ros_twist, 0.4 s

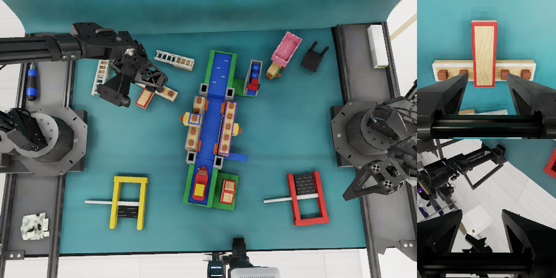R -167 -284 261, -43 68 -60, 6 -64 -77, 49. L 160 189 70, -1 2 -100, 46 89 2, 48. Camera -164 7 800, 21 0 -98, -2 -100 0

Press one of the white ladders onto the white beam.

right_twist: {linear: {x: 0.000, y: 0.000, z: 0.000}, angular: {x: 0.00, y: 0.00, z: 0.00}}
right_gripper: {position: 0.049}
left_twist: {linear: {x: 0.000, y: -0.001, z: -0.001}, angular: {x: 0.00, y: 0.00, z: 0.00}}
left_gripper: {position: 0.050}
